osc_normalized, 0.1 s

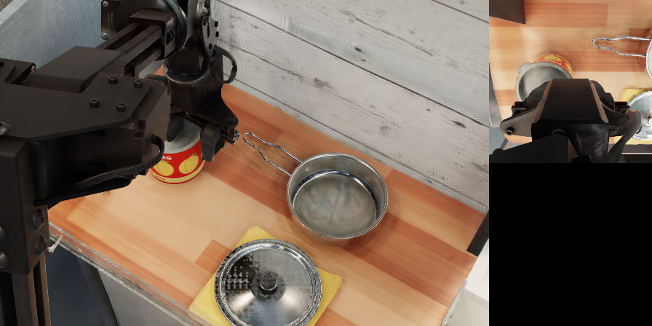R 310 150 62, 1 -1 -100, 6 -100 1, 34. Camera 2 -137 628, 45 33 -83, 59 -80 0

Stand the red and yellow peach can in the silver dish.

[0.000, 0.000, 0.000, 0.001, -0.007, -0.002, -0.22]
